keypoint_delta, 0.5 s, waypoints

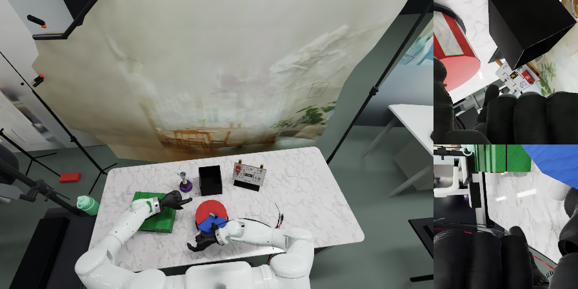R -163 1202 300, -60 71 38, 73 28 63, 62, tips -14 -100 206, -10 -178 205, -9 -122 125, 3 -126 100, 12 -120 79. L -220 1123 476, 47 87 13, 69 -46 55, 62, tips -41 102 222, -32 174 205, -22 124 120, -8 125 110, 5 126 101. Camera 1296, -2 78 62, 100 3 0

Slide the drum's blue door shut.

R495499504498498499506501502t501499500i500500500 L500500500503497503497502498t501501500i501499500
